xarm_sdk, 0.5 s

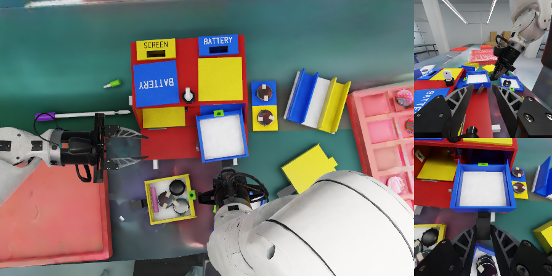R 282 -11 77, 49 7 -87, 14 -99 0, 22. L 344 180 175, 0 -97 -26, -100 0 0, 38. Camera 301 -1 868, 9 5 -99, 0 -100 -5
right.set_servo_cartesian([282.2, -10.8, 76.8, -179.9, -29.8, 8.3])
right.set_gripper_position(225)
left.set_servo_cartesian([344.4, 180.4, 174.6, -179.5, -74.9, -90.7])
left.set_gripper_position(392)

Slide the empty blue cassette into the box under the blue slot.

right.set_servo_cartesian([291.8, -8.6, 63.9, -179.9, -29.9, 7.1])
right.set_gripper_position(72)
left.set_servo_cartesian([344.4, 180.2, 174.6, -179.4, -74.9, -90.7])
left.set_gripper_position(404)
